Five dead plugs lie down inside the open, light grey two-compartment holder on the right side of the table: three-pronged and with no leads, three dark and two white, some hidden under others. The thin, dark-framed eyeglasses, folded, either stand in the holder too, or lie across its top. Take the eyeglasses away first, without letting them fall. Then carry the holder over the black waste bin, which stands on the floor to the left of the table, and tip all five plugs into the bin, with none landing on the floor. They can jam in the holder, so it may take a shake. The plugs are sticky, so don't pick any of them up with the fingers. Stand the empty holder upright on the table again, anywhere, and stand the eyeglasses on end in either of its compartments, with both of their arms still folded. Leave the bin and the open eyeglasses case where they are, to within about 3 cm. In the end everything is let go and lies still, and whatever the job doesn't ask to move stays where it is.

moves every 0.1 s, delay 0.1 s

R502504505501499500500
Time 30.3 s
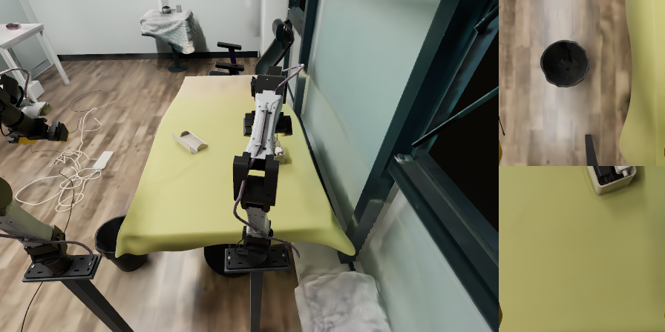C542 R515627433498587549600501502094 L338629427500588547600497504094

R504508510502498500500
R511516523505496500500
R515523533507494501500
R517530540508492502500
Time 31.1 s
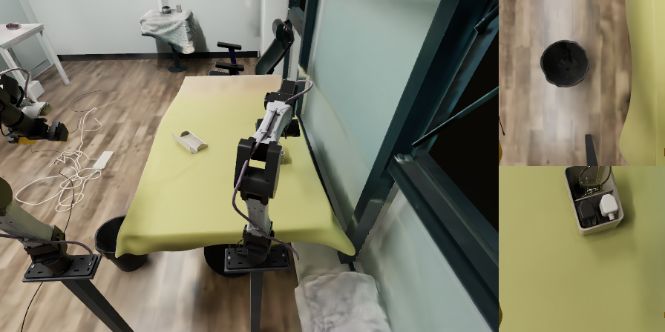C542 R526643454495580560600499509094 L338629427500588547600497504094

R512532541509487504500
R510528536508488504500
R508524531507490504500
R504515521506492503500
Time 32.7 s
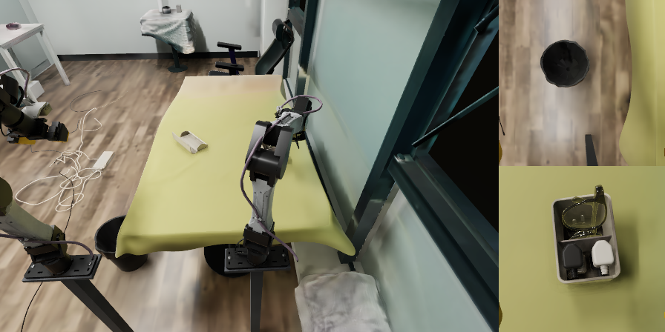C542 R533658472481571568597502525094 L338629427500588547600497504094

R501497501
R501497501
R501497501
R501498501
R501498501
R501498501
R501498501
R501498501
R500498501
hold
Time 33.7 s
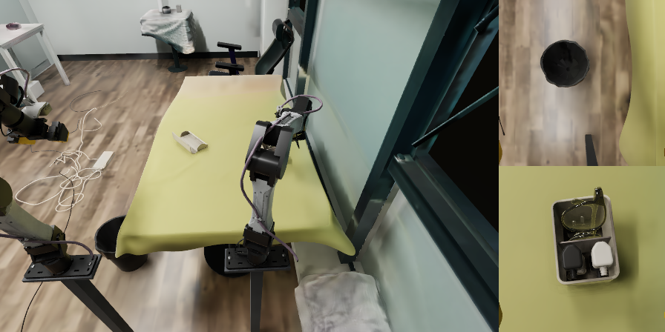C542 R533658472481570568597502525094 L338629427500588547600497504094

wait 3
R499503506499500499500
R497507512498499499500
R494516525494496499494
R491524534491495498494
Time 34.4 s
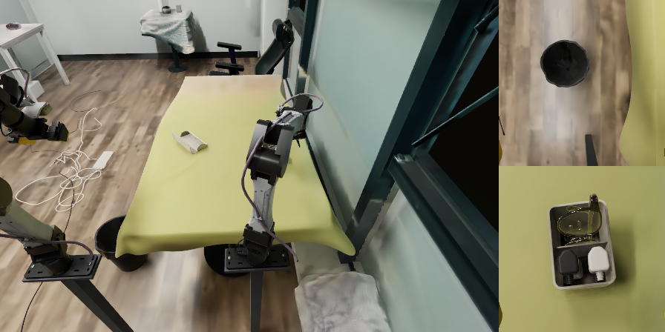C542 R534658475481570568597501525093 L338629427500588547600497504094

R486530539490493497490
R485532540489493497493
R487532536491494496492
R488532532494495496494
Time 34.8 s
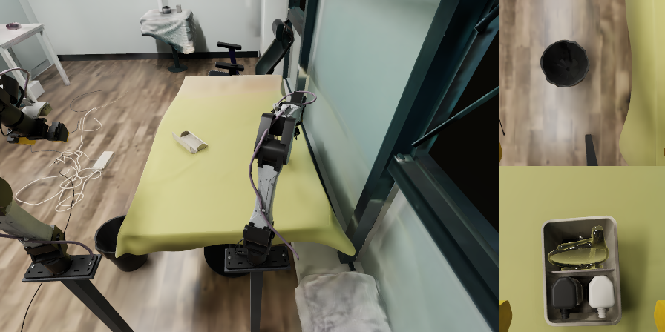C542 R531666490477577560595504532081 L338629427500588547600497504094

R489530521495497497495
R490528515496499498500
R492520509
R494514507
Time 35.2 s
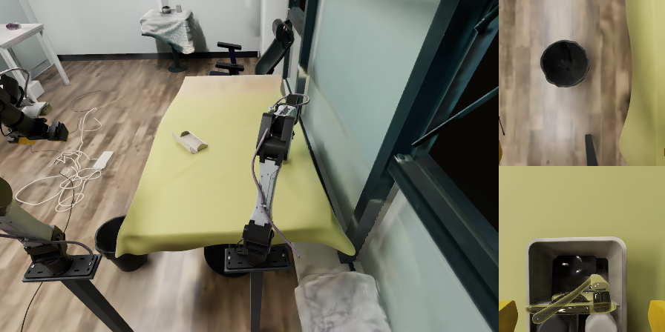C542 R528676498476579556593503535075 L338629427500588547600497504094

R495508504
R495505503
R495505501499500499494
R495506501499500499494
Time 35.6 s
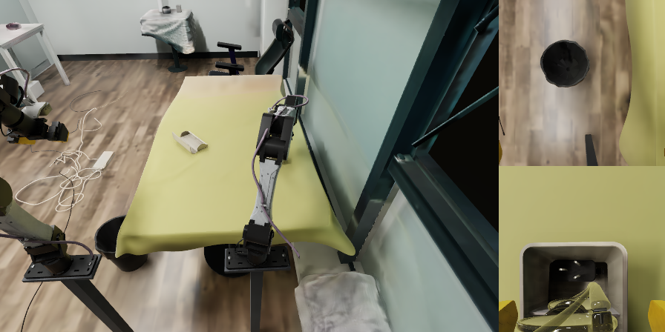C542 R528676499476579556593502536074 L338629427500588547600497504094

R495507500498501500488
R494507499497500500488
R495507499498501500488
R498506499498501500488
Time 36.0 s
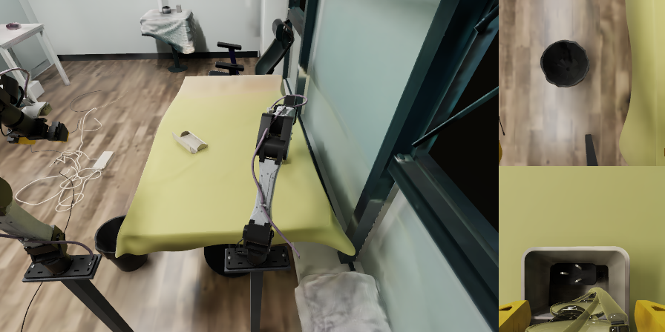C542 R527677499477579556593502536056 L338629427500588547600497504094

R500504498498501500488
R501503498499501500491
R500503498499501500494
R500503498499500500494
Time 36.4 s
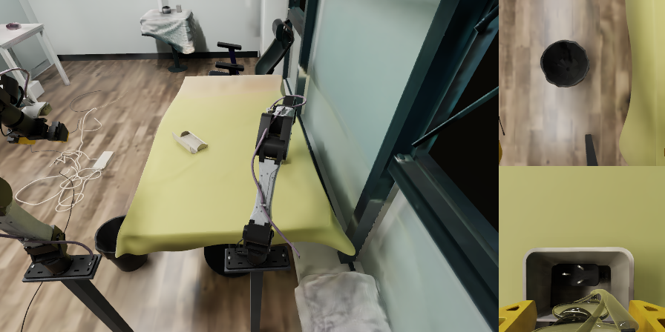C542 R527677499477579556594502535052 L338629427500588547600497504094

R500503498499500500504
R500503498
R500503498
R500503498
R500503498
R500503498
R500503498
R500503498
R500503498
R500503498
R500503498
R500498498
R500492499
R500479499
R501464501
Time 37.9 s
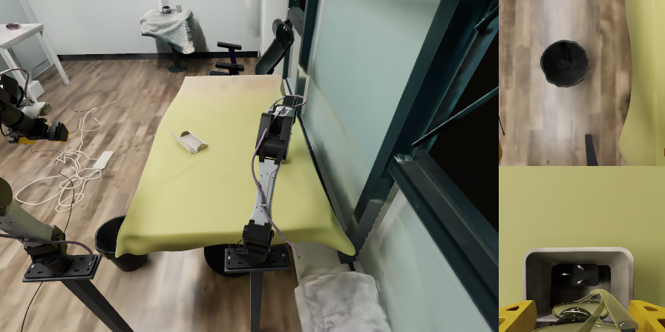C542 R527677499477580555594503535052 L338629427500588547600497504094

R501450506
R502439512507500499500
R501435513508499499500
R500437512507499500500
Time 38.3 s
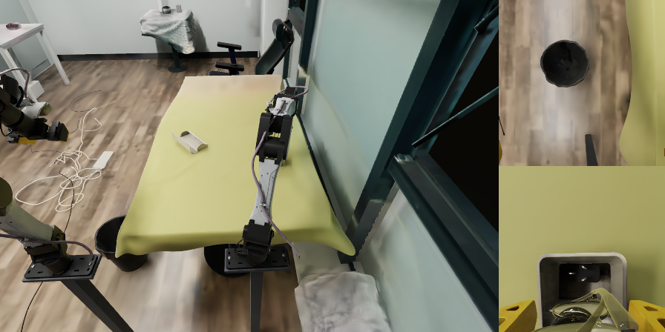C542 R527667497477583551594505534052 L338629427500588547600497504094

R489452499512492505500
R478466484518485509500
R463477462521476516500
R454470449527470520500
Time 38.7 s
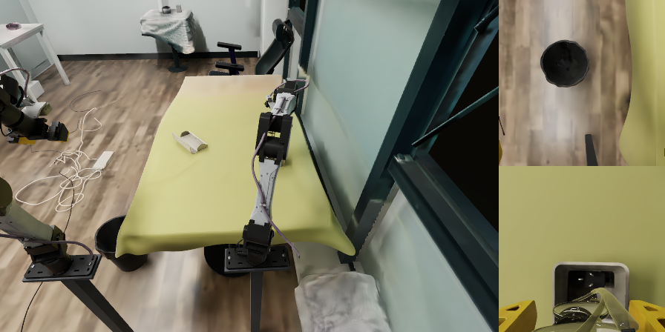C542 R522664493467578553590508543052 L338629427500588547600497504094

R454469448530469521500
R449480447528468522500
R449494451525469521500
R452504452522471520500
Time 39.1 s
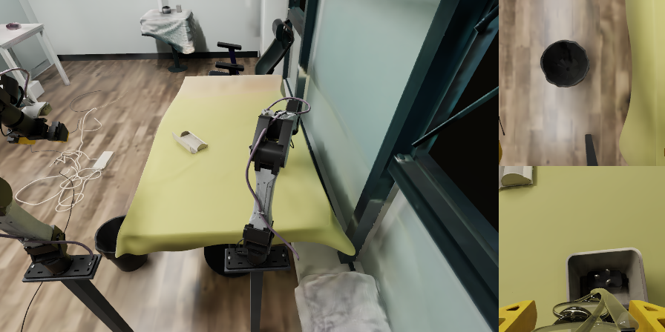C542 R511665478442557559575507566052 L338629427500588547600497504094

R455513453519473519500
R459518453517476519500
R475519459512481515500
R491515467510486510500
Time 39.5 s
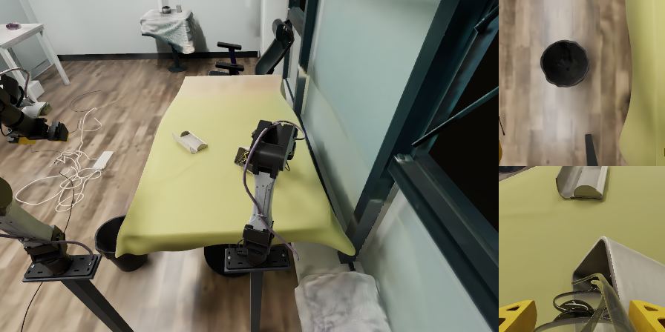C542 R498676463422538549556509582052 L338629427500588547600497504094

R509507479511491505500
R522507485510495502500
R528506489510497500500
R531512491508498497500
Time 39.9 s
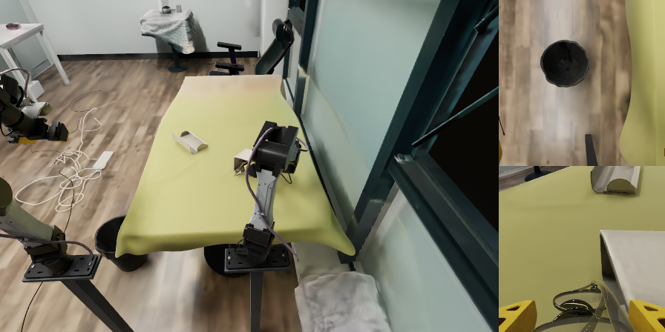C542 R500680456416531545550510586052 L338629427500588547600497504094

R532518492506499493500
R532525493504500489500
R531531493501500484500
R531537492497500481500
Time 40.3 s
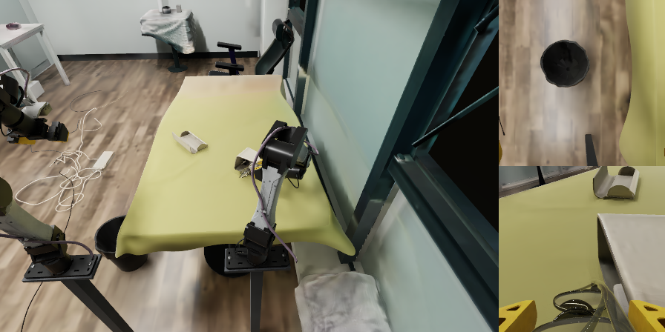C542 R507680452415525546549507587052 L338629427500588547600497504094

R529543491492499479500
R528547490489499477500
R527552489486498474500
R528557488484498472500
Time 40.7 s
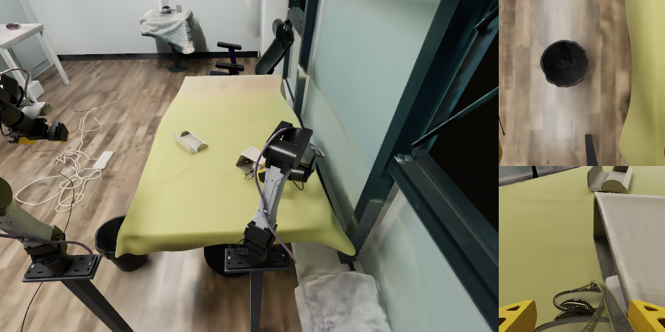C542 R512682451416527548550502587052 L338629427500588547600497504094

R526560487482498472500
R525563487480498472500
R522562487480498473500
R517555486480498478500
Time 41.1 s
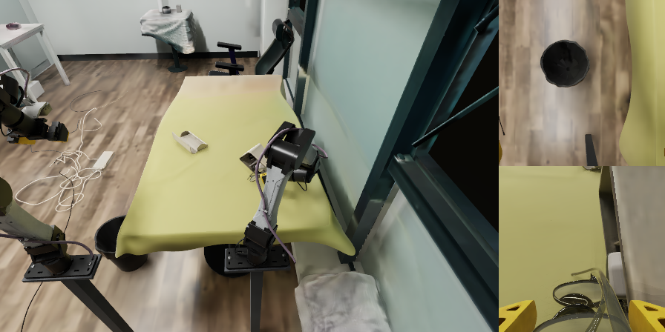C542 R517692450422543546551500586053 L338629427500588547600497504094

R511532491487499485500
R507515496494499491500
R504506500497500495537
R503502502499500497538
